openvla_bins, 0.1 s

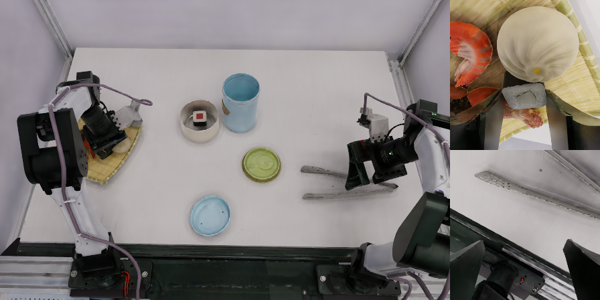R 340 75 896, -39 29 87, 89 -14 44, 87. L -354 -6 1059, 11 45 89, 51 74 -44, 41. Camera 945, 0 -50 -87

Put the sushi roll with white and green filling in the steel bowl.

128 128 128 128 128 128 255 128 124 121 128 128 128 103
